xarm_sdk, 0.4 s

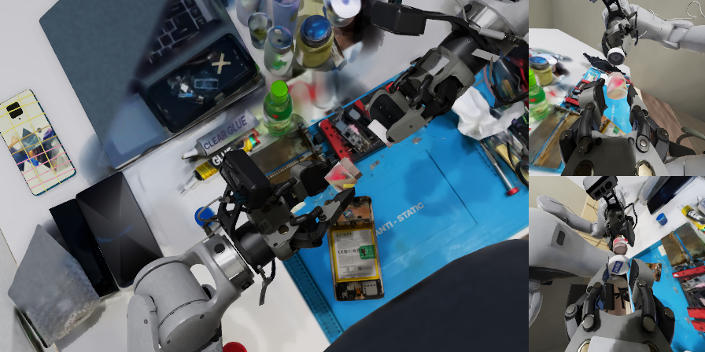R 333 -191 235, -24 93 -28, 62 -8 -78, 36. L 308 -108 206, 14 -99 4, -88 -10 46, 35. Camera 214 47 953, 19 -11 -98, -49 -87 0
right.set_servo_cartesian([333.2, -191.2, 234.9, -109.8, -33.9, 25.9])
right.set_gripper_position(253)
left.set_servo_cartesian([308.3, -107.9, 206.1, 85.3, -62.5, 12.0])
left.set_gripper_position(247)

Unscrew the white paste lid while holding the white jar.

right.set_servo_cartesian([332.8, -190.4, 233.0, -108.2, -34.0, 24.9])
right.set_gripper_position(0)
left.set_servo_cartesian([309.3, -107.0, 209.5, 80.9, -61.0, 16.3])
left.set_gripper_position(0)
